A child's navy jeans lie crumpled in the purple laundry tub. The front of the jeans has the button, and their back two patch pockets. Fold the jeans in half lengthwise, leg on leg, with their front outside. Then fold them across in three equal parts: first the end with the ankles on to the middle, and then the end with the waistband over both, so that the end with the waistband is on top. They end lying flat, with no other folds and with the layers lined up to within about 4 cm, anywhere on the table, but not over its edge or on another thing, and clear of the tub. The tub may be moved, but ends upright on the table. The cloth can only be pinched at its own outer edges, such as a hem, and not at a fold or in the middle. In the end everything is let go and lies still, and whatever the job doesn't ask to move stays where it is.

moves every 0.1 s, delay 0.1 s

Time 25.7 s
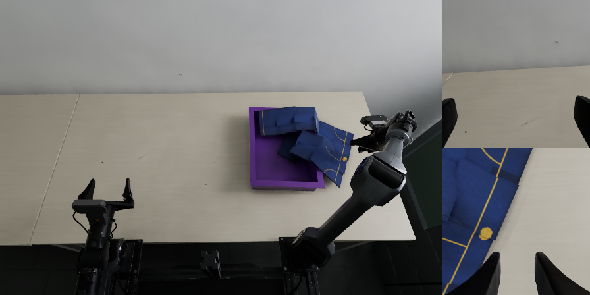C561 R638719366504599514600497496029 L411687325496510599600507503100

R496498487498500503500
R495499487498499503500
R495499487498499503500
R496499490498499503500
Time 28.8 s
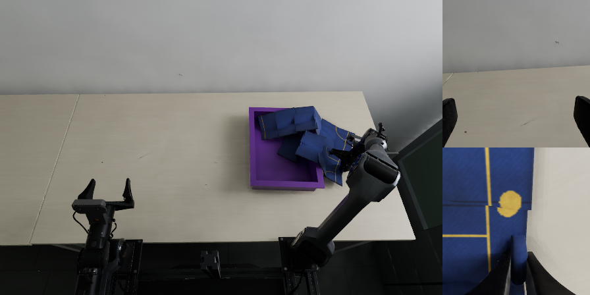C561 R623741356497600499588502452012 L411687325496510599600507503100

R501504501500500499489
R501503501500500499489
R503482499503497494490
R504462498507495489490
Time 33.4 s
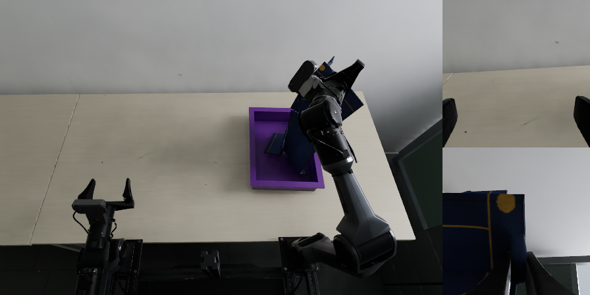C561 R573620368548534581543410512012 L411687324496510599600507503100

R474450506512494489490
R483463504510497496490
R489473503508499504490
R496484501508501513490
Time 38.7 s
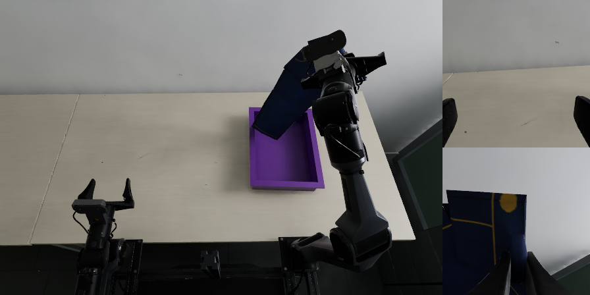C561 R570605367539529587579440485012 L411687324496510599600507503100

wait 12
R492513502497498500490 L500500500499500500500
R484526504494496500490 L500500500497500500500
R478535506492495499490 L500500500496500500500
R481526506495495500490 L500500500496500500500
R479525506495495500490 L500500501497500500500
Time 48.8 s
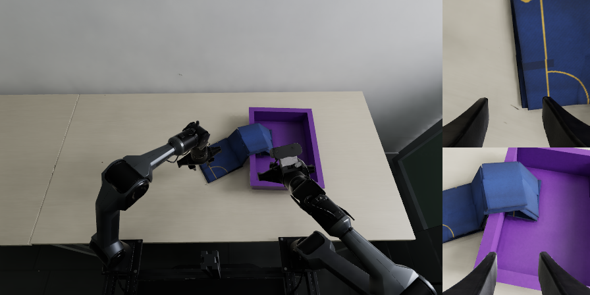C561 R544686337492573568599498514035 L478723353498600501593501536045

R505498499502498502500 L506501498498498499500
R502499499 L503500498
L501500497
L500499498
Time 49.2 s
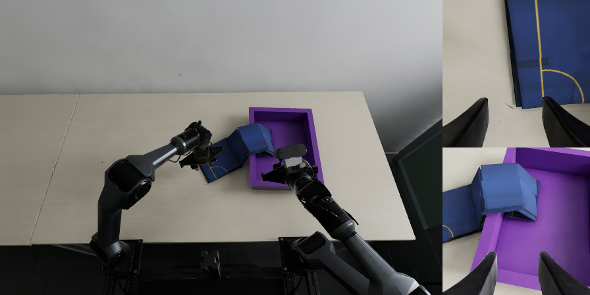C561 R546686337490572568599500514035 L480724353499600500593501537045

L500499498
L500499498
hold
hold
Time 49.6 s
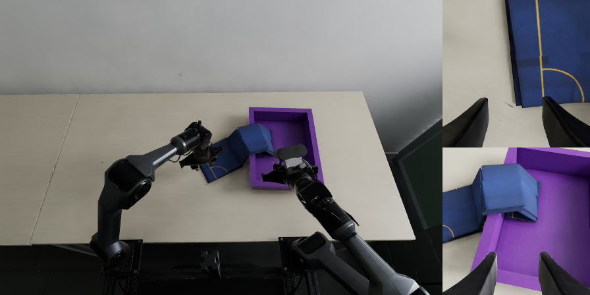C561 R546686337490572569599500515035 L480724353499600499593501538045

hold
hold
hold
L496508512500498500500
L492517523500496500500
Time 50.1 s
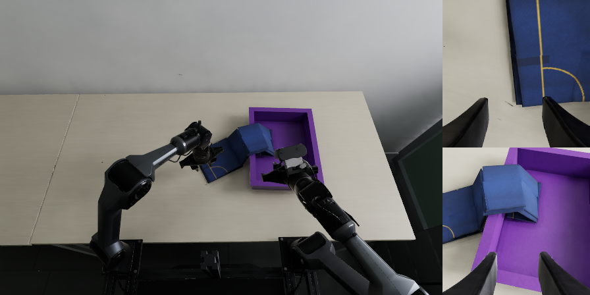C561 R546686337489572569599500515035 L480724353499600499593501538045

L491522528500495500500
L489525531500494500500
L491523530501495500500
L493520528501496499500
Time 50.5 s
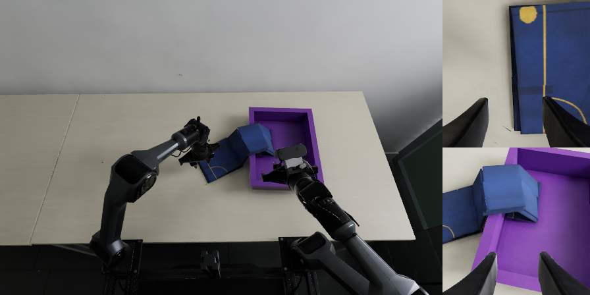C561 R546686337489572569599500515035 L477731360498600496590504544045

L495515522502497499500
L496514515
L498514510
L499515508
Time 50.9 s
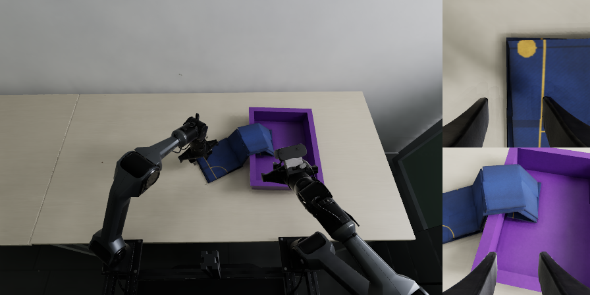C561 R546686337489572569599500515035 L476736365498600497588503547045

L499512507
L498511505
L498510504
L498511504
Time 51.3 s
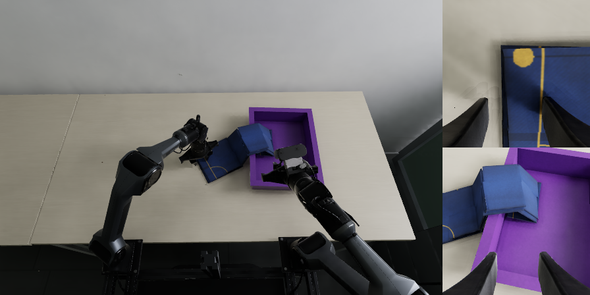C561 R546686337489572569599500515035 L476739366499600497588502548045

L498512503
L497513502
L497513502
L497513502
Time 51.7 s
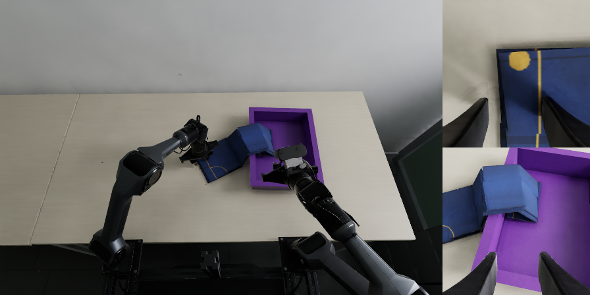C561 R546686337489572569599500515035 L476740367499600498588502547045

L497512502
L497512502500501500460
L497512502500501500460
L496511500499500501470
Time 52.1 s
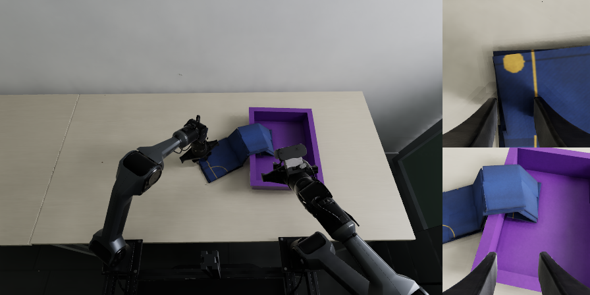C561 R546686337489572569599500515035 L476740367499600498588501547022

L500511502500500500489
L500510502501501500489
L500510501501501500489
L500510501
L500510501
L500510501
L500509501
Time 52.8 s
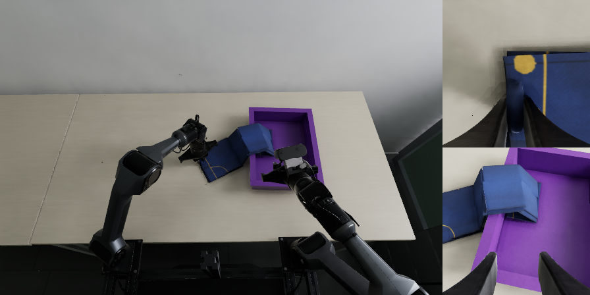C561 R546686337489572569599500515035 L475740367499600498588502547012

L500509501
L500510501
L500510501
L500509500
L499510500
L499510500
L499509500
L499509500
L499510500
L486491493500504501490
L473473486500508501490
L462470482499510501490
L457467486499509501490
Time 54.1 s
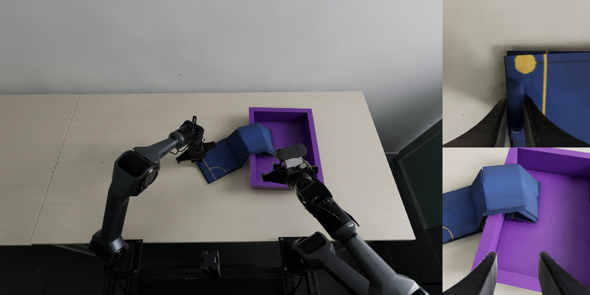C561 R546686337489572569599500515035 L472738365500600499590501543012

L460469491500508500490
L459478494500507500490
L457485495500507501490
L455490497500507500490
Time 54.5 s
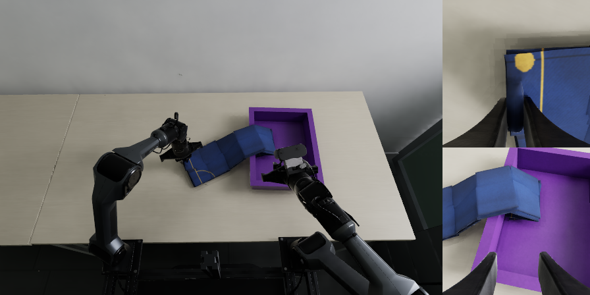C561 R546686337489572569599500515035 L458732362499600498593502536012

L467491499501506500490
L467491500502506500490
L464491500501506500490
L458491499501507500490
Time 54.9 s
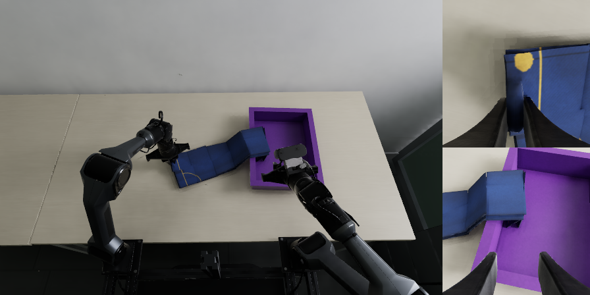C561 R546686337489572569599500515035 L446732362499600497595502530012

L467491500501506500490
L467491500502506500490
L463491500502506500490
L457491500502507500490
